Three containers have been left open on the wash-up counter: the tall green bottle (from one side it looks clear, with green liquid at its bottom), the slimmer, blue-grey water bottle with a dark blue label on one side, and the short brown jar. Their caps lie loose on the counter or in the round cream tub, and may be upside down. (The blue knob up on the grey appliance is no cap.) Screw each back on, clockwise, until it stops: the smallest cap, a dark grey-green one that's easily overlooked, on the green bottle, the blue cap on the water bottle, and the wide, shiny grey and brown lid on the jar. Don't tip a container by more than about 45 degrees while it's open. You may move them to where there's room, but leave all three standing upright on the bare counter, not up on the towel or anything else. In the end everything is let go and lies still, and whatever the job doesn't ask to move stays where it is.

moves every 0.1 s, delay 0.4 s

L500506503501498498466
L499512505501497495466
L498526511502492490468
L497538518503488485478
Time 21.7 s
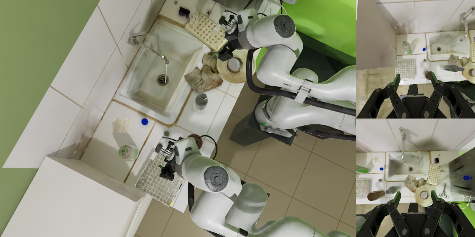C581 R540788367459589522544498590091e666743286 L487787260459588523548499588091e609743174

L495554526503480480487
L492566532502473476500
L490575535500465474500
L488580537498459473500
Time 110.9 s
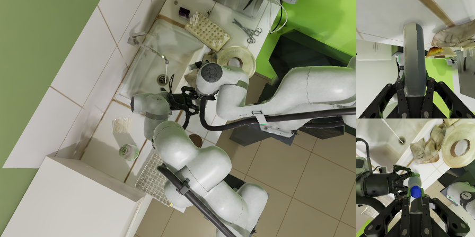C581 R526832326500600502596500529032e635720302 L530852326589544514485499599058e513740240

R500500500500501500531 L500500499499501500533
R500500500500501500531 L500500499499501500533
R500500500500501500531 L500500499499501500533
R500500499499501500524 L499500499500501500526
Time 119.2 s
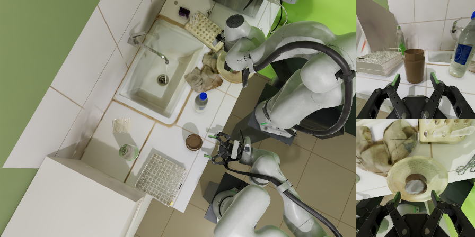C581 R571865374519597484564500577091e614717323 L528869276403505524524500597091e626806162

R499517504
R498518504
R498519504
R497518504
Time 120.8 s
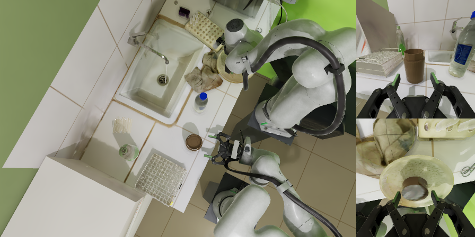C581 R573872374520597485564499577091e608717327 L528869276403505525525500597091e626806162

R498499502500500500460
R499498502500500500460
R499498501500500500460
R500499500500500500460
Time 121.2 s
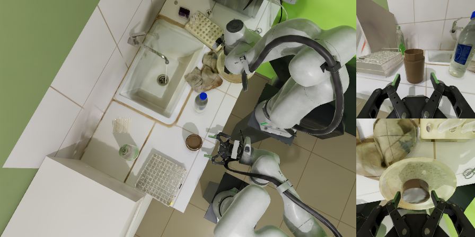C581 R572874374519597484564500577089e606718328 L528869276403505525525500597091e626806162

R501499499499500500460
R501499498499500500460
hold
hold
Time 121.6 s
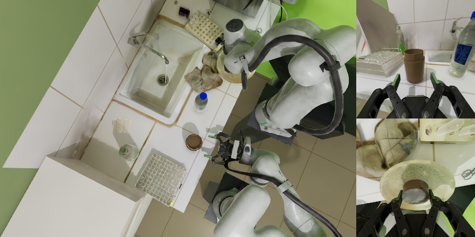C581 R572874374518597485564500577077e606718328 L528869276403505525525500597091e626806162

hold
hold
R501493499
R500487499
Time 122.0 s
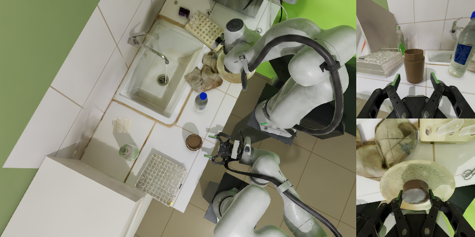C581 R572874374518597484564500577077e606718328 L528869276403505525525500597091e626806162

R499474498500499500490
R497463496501497500490
R494452489501491500490
R492445482501485500490
R488445470501476500490
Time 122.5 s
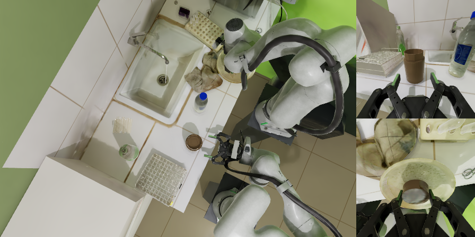C581 R572872374519597483564501577077e609717327 L528869276403505525525500597091e626806162

R485448462501469500490
R483454451501461500490
R482459444501455501490
R482464435501448501490
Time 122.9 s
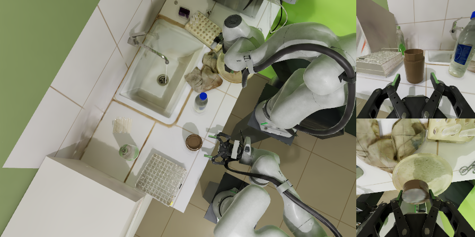C581 R569859369521596481555504583077e619717320 L528869276403505525525500597091e626806162

R482468429500445502490
R481471424499441503490
R479474422499439504490
R477477422499436505490
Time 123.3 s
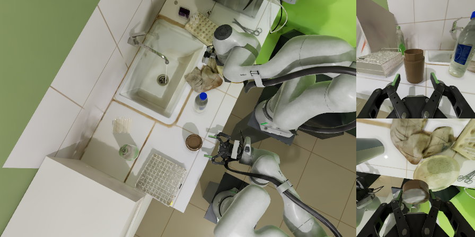C581 R561846352528595489515507599077e633719313 L528869276403505525525500597091e626806162

R474479423500434506490
R468483426501432506490
R461485428501432506490
R451491433501432506490
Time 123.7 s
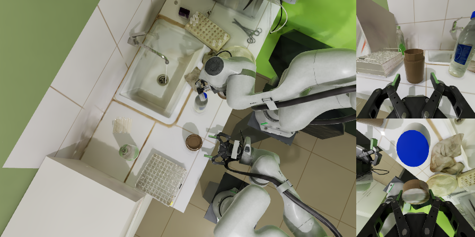C581 R553837328527596504453510588077e642722315 L528869276403506525525500597091e626806162

R443497437502433506490
R439507445504437505490
R437514451505440505490
R441523459505448504490
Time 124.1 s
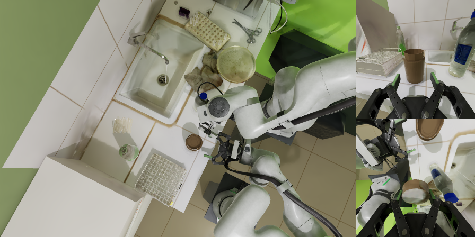C581 R544832303513598517407506535077e642722321 L528869276403506525525500597091e626806162

R445529464504454503490
R455531474504465503490
R463531480503473502490
R473526488503483502490
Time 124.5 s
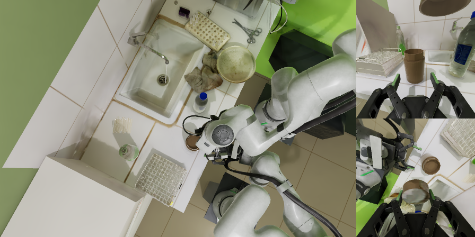C581 R529833287496598520404501474077e631719320 L528869276403506525525500597091e626806162

R480520493502489502490
R485512497502494503490
R488505499501496503490
R489501500501497504490
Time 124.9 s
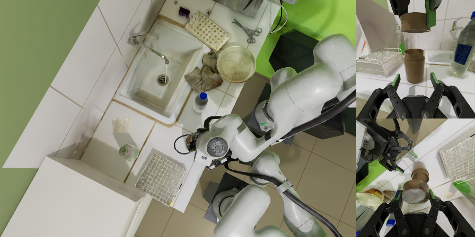C581 R520842280490598519416502446077e618716316 L528869276403506525525500597091e626806162

R490500500501498504490
R491500501501498504490
R491500501501498504490
R493500501
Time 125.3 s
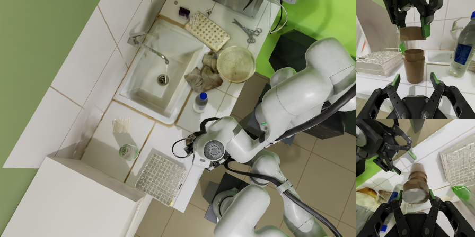C581 R519845279490598519418503443077e613716314 L528869276403506525525500597091e626806162

R495501501
R498501501
R499501502
hold
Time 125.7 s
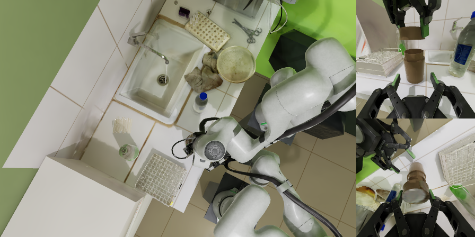C581 R517845279487597520419501441077e613716314 L528869276403506525525500597091e626806162

hold
hold
hold
hold
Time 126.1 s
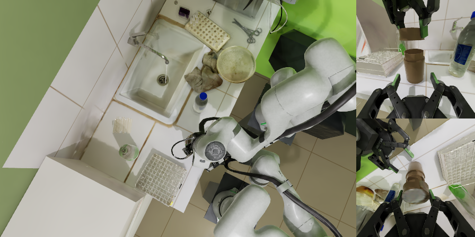C581 R516845279486597520419500441077e612716313 L528869276403506525525500597091e626806162

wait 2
L497500500
L495501500
L489501502
L483502503
L477504505e511505522
L472505506e513508527
L471506507
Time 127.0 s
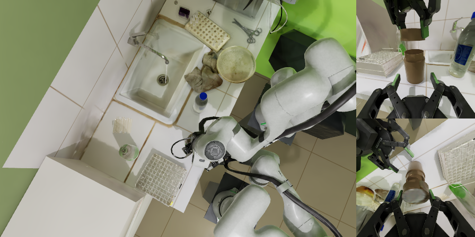C581 R516845279486597520419500442077e612716313 L528868275403505524524500597091e627806163

L473505507
L478504508
L481503508501502502500
L484503508501503502500e506511518
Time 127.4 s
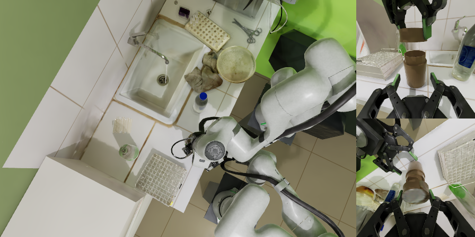C581 R516845279486597520419500441077e612716313 L522868276403507523523500597091e629807166

L485503508501503502500e506510519
L485503507501502502500
L485504506
L486504506
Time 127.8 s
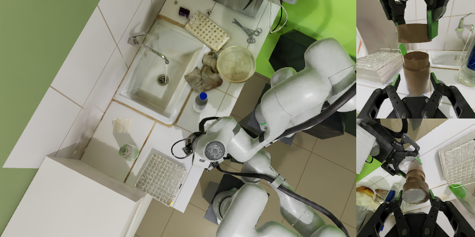C581 R516845279486597520419500441077e612716313 L517869277403507523523501597091e631808172

L487503507501502502500
L489503507501503502500
L490503506501503502500e504506514
L492502505501503502500e503505512
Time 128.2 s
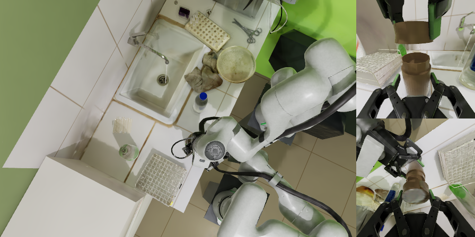C581 R516845279486597520419500441077e612716313 L514869278403507522523501597091e632809175

L493503504
L495503503
L496503503
L497503503501501501460
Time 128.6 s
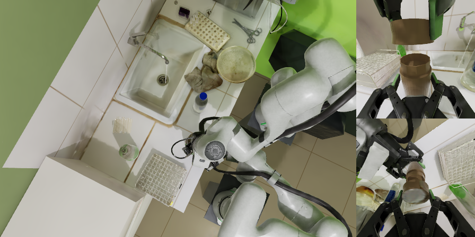C581 R516845279486597520419500441077e612716313 L512869279403506524524501597091e633809178

L496503502501501501460
L497503501500500501460
L498503501500500501460
L499503501500500501460
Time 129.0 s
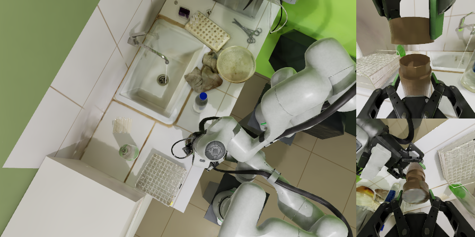C581 R516845279486597520419500441077e613716313 L512869279403506524524500597089e634809179

L500503501500500500460
L500503501
L501503501
L501503501
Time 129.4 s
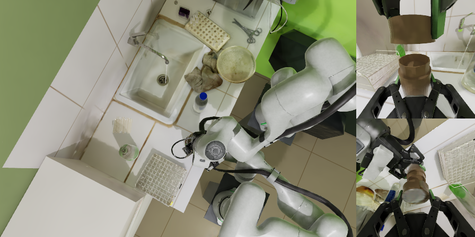C581 R517845279486597520419500441077e613716313 L511869279403506524524500597081e634810180

L501503501
L501503501
L501503501
L501503501
L501503500
L501503500
L502503500
L502503500
L502503500
R499502500 L502503500
R499503500 L502503500
R498507500 L502503500
R497511500 L502503500
R495515501 L502503500
R494519501 L502503500
R493520501 L502503500
R494519501 L502503500
R495517500 L502503500
